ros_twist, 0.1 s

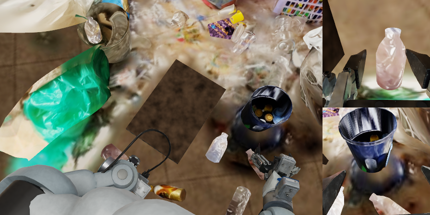R 422 -206 226, 79 13 -59, 18 -98 1, 101. L 144 201 108, 15 11 -98, -98 17 -13, 54. Camera 113 52 1189, 25 14 -96, 48 -88 0

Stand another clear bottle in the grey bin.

right_twist: {linear: {x: 0.000, y: 0.000, z: 0.000}, angular: {x: 0.00, y: 0.00, z: 0.00}}
right_gripper: {position: 0.101}
left_twist: {linear: {x: -0.001, y: 0.002, z: -0.026}, angular: {x: 0.05, y: 0.03, z: -0.04}}
left_gripper: {position: 0.054}
